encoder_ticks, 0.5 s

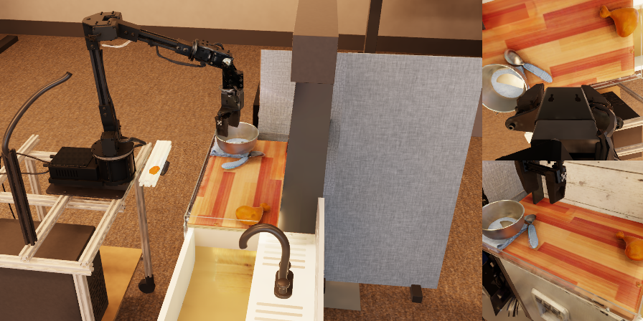R joints 11 -2 22 -3 71 26, 268 46 145, 2 -4 -100, -26 -97 4, 52. Camera 433 -1088 761, -10 84 -53, 99 12 0
2169,2023,2298,2014,2856,2338,52

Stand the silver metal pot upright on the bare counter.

2043,2128,2248,2025,2796,1933,42
